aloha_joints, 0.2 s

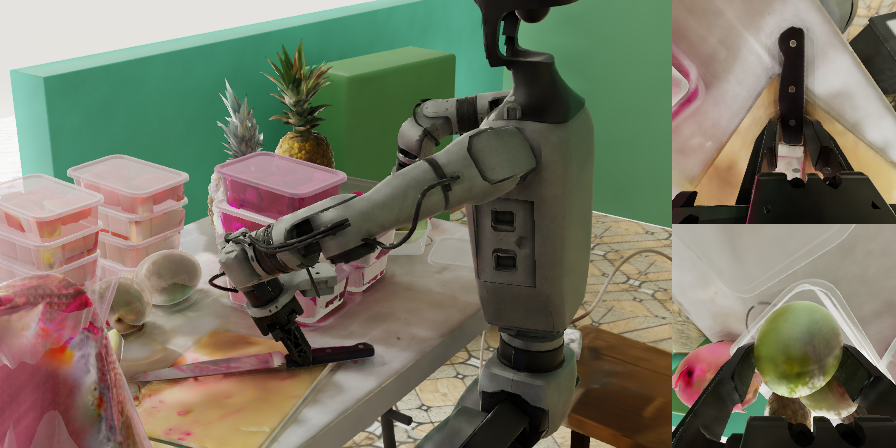R joints -41 -65 42 12 -48 -51 62, 276 -263 42, 16 -17 -97, 30 95 -12, 72. L joints -59 59 -78 42 -12 -54 -76, 225 193 20, -34 -31 -89, -68 73 1, 26. Camera -329 1191 640, 42 -83 -36, -89 -45 0
[-1.021, 1.025, -1.370, 0.736, -0.215, -0.939, -1.324, 0.32, -0.716, -1.139, 0.726, 0.206, -0.843, -0.896, 1.086, 0.88]

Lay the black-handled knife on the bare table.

[-1.019, 1.029, -1.374, 0.719, -0.208, -0.929, -1.313, 0.00, -0.711, -1.138, 0.730, 0.203, -0.850, -0.897, 1.084, 0.38]
